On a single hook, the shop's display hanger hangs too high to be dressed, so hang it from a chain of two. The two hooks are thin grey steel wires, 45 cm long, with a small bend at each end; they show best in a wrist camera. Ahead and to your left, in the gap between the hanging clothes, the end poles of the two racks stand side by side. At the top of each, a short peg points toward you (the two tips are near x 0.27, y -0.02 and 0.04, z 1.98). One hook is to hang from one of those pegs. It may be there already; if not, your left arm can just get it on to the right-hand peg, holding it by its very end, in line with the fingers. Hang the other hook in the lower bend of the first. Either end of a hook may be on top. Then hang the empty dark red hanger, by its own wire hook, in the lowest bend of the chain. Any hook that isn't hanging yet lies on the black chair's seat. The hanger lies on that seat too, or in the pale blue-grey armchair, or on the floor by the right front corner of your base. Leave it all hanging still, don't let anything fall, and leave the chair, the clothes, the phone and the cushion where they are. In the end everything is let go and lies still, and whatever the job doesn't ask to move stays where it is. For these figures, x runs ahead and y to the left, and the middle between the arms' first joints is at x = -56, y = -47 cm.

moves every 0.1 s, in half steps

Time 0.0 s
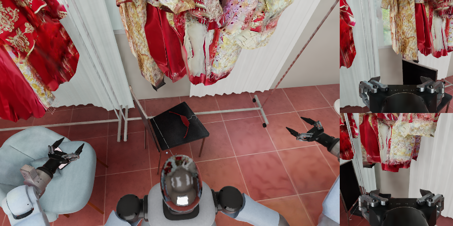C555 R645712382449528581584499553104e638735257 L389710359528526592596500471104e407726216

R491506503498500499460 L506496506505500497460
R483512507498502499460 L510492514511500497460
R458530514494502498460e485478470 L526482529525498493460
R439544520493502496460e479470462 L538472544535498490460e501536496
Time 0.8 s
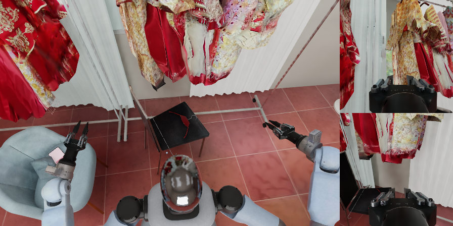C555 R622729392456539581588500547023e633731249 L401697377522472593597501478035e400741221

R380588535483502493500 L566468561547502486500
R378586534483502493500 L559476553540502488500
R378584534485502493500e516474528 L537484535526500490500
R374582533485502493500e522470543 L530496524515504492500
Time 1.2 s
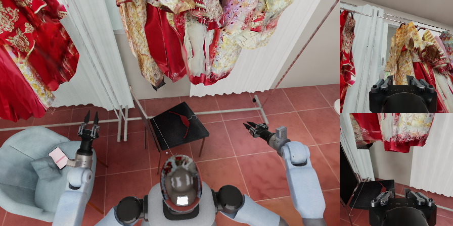C555 R600745400462549579590500543023e635727253 L410691386519448583598500478035e388743234

R378586532483502493500 L511496510507502498500
R377584530483500493500 L503502505
R381582531483500493500
R381582531483498493500
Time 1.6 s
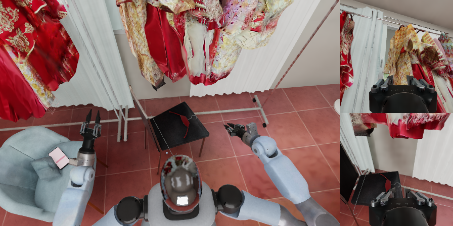C555 R577762408467559574592501540023e643726273 L411692387519446582597500477035e386743236

R383584531482498492500
R387584531482498492500
R387584531482498492500
R387582531479498493500 Le499512502
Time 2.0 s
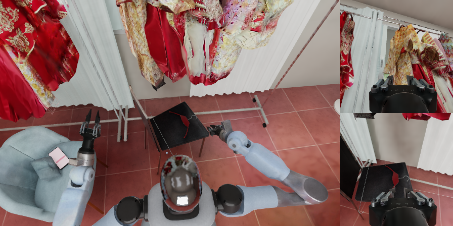C555 R554779415471569566592501539023e646734308 L411691387519446582597500477035e386743236

R390578536479496493500 Le499514502
R399574545482498492500
R397582540479500493500e428498657
R397584540479498493500e415484645
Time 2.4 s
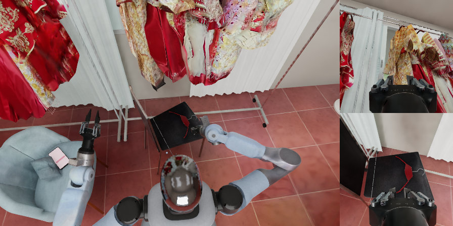C555 R531795422473579554591503541023e634738343 L411691387519446582597500477035e386745236

R406582543480498491500
R407584546477500493500
R406586545477500493500e390488605
R406588545477498493500e381478596
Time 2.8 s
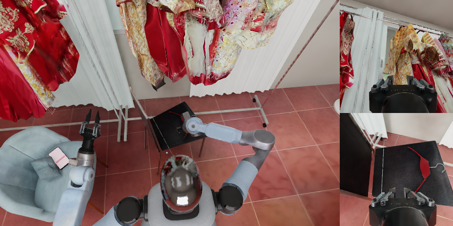C555 R510813428475588540590506543023e612738366 L411691387519446582597500477035e386745236

R409582548479498493500
R408584550479500493500
R407586546477500493500e358496561
R410586544477498493500e347484549
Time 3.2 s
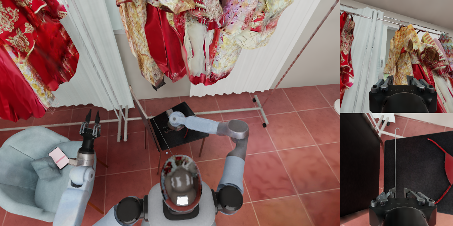C555 R491828434477594525589509545023e589738379 L411691387519446582597500477035e386745236

R433566552484500491500
R447554546487502494500
R472532541496502494500
R494516538500502494500
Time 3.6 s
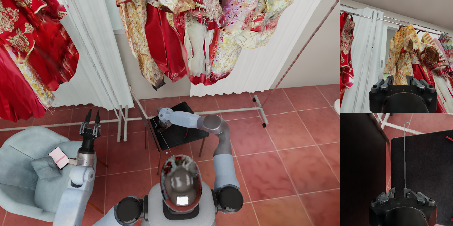C555 R477840440480597514589511545023e560727384 L411691387519446582597500477035e386745236

R501506521
R506498514
R506498508
hold
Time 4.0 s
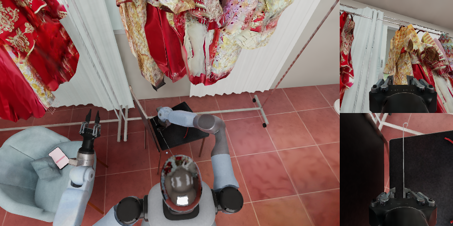C555 R477840442482597514589510545023e554724383 L411691387519446582597500477035e386745236

hold
R502512507
R501524509
R505552516e491544503
R506572521
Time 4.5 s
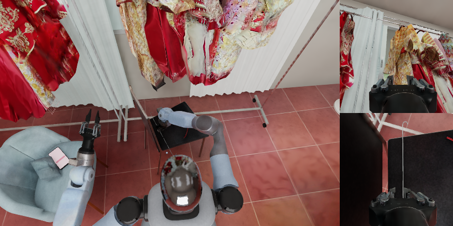C555 R477845444481597514589511545023e552727383 L411691387519446582597500477035e386745236

R508564520e485552501
R506544514
R499522508
R497518501
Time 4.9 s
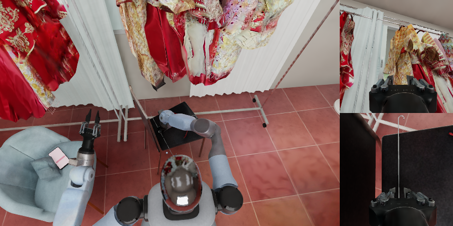C555 R478855447482597515589510544023e550736384 L411691387519446582597500477035e386745236

R498514499
R498514499
R498508499500500500478
R498502499500500500478
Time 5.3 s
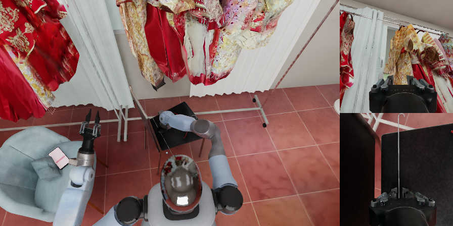C555 R478857447481597515589510544014e550738384 L411691387519446582597500477035e386745236

R500500500500500500487
hold
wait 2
R500486500
R500474500
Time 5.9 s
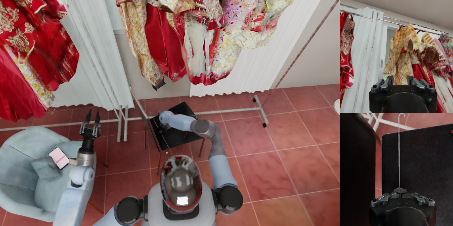C555 R478856446481597515589510544003e551737384 L411691387519446582597500477035e386745236

R499464502
R502464501
R502478501
R501492498
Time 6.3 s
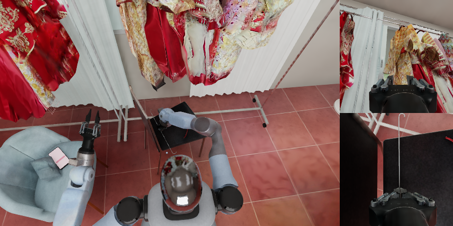C555 R478850447482597516589510544004e551731384 L411691387519446582597500477035e386745236

R499502496
R497500497
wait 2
R505492491
R511486485501498503498
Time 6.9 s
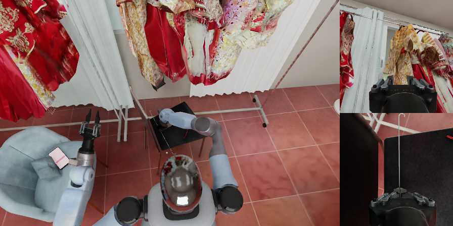C555 R478849446481597515589510545004e553730383 L411691387519446582597500477035e386745236

R531468474506496506498e581474503
R543456459508494509498e610464498
R555438434508492515498
R560428419510490516498
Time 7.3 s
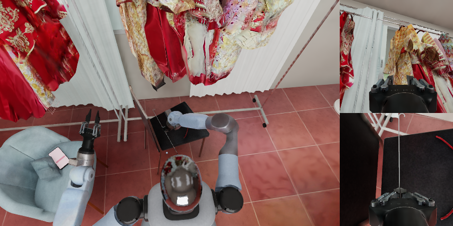C555 R489839439473594521587514548004e575721381 L411691387519446582597500477035e386745236

R571420410510490516498
R571420405510488516498
R569418409511488518498
R566418414513488519498
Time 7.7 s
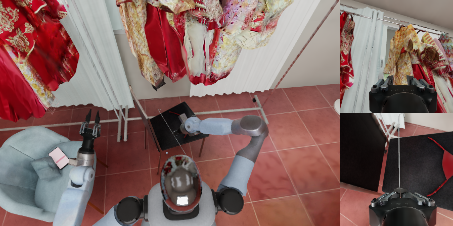C555 R504823424461588527581519555004e603710368 L411691387519446582597500477035e386745236

R555414421513488519498e618462402
R549408427513488519498e608472394
R537400443515488519498
R529400449515488519498
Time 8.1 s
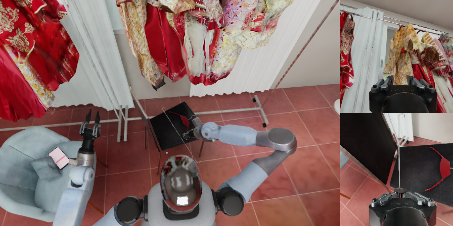C555 R514804411447578532573523564004e626707347 L411691387519446582597500477035e386745236

R515394459517488520498
R509390467518488523498
R497384478519488525498
R487380487519488525498
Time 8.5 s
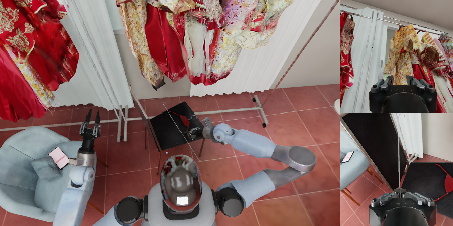C555 R515781405432564536563526573004e638712329 L411691387519446582597500477035e386745236

R476372496520486523498e521510454
R469370505522486524498 Le499510502
R464366514523488526498 Le499510502
R463366517520488528498
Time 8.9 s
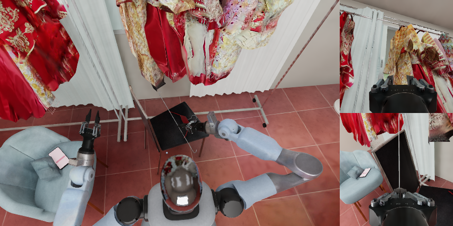C555 R508756405418546535550525583004e641713323 L411691387519446582597500477035e386746237

R460364519521488526498 L511498504500504500500
R460366521521488526498 L522496509500510500500
R458364518521486526498 L554492522500524500500
R460366519521488526498 L574490530500532500500
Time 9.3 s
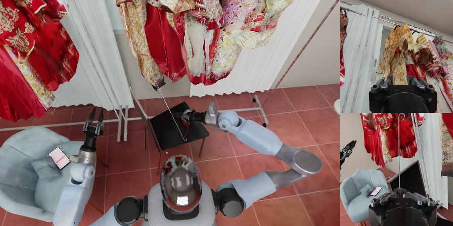C555 R499728408408524532537521591004e638709327 L418690389528446579594499467035e382745243

R460366519521488526498 L602488541500544500500
R460368519521488526498 L619484547500554500500
R462368521521488526498e473484544 L628482552502558501500
R460368519521488526498e469488549 L628482554502558501500
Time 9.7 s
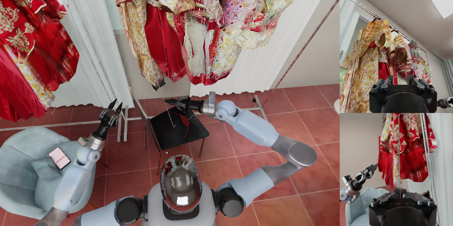C555 R490701410403503524524512596004e633704334 L442687398556445563574499433035e372739266

R462370519520488528498 L625484555499556502500
R463372517521488526498 L623484555499554502500
R471394518517490520498 L605486547499546502500
R476408515513492517498 L588492541499540502500
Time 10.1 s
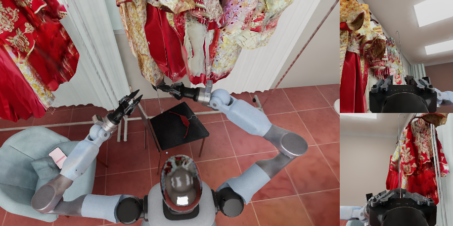C555 R482678412402484514514503599004e626700343 L466683407575445538545500411035e369730297

R485440514508496513498 L553496530500526500500
R491462510506498508498 L535498522500514500500
R498484508 L513498511
R501490504 L508498502
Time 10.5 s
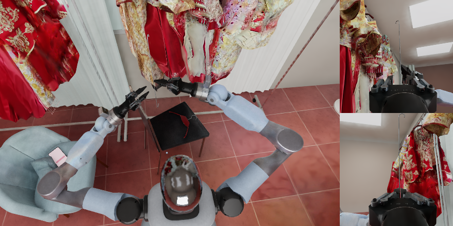C555 R480672413403479512512500599004e622699347 L472683411578445531537500407035e371727308

R503496503
L504500499
L504500499
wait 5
L510500503
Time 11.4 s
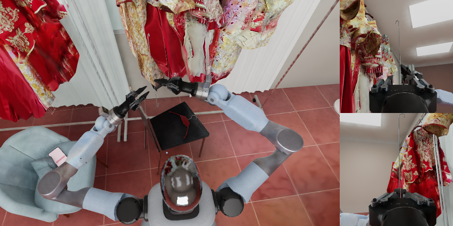C555 R481671414403479512513500599004e623699347 L472683411578445531536499407035e371727309

L519500506
L537500510499502502500
L550500514
L542500512
